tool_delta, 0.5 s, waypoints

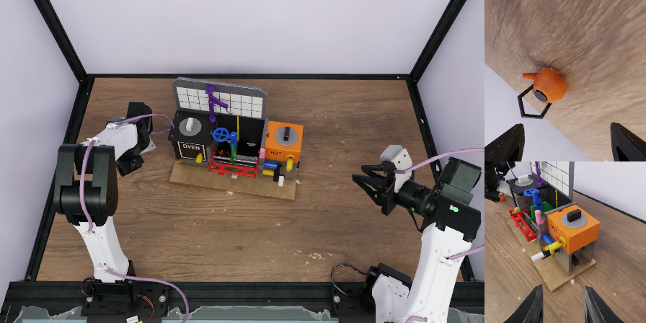R 269 712 393, -66 37 66, 71 -1 71, 27. L -363 924 556, -56 81 17, 52 50 -69, 62. Camera 979, 1 86 51, 100 -1 0

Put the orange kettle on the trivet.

R500500500500500500501 L503498490509528425501
